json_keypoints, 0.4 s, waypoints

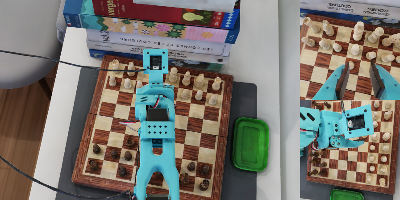R 252 16 113, 67 7 -74, 11 -99 0, 19. Camera -83 12 831, 39 3 -92, 12 -99 2
{"arm": {"points": [172.1, 8.1, 201.4, 250.2, 35.6, 112.4, 254.4, -2.7, 112.6]}}

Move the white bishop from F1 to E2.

{"arm": {"points": [167.5, 9.1, 215.5, 246.4, 36.3, 127.3, 250.5, -1.1, 127.5]}}
